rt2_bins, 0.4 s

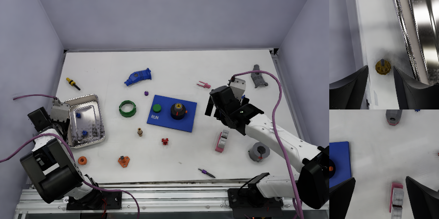R 307 -196 144, 71 -18 -68, -29 -96 -5, 86. L 258 502 38, 54 30 -78, -4 -93 -38, 43. Camera -155 47 969, 50 -1 -87, -1 -100 1

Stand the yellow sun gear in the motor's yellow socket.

0 128 128 128 128 128 128 0 128 128 124 128 127 128 128
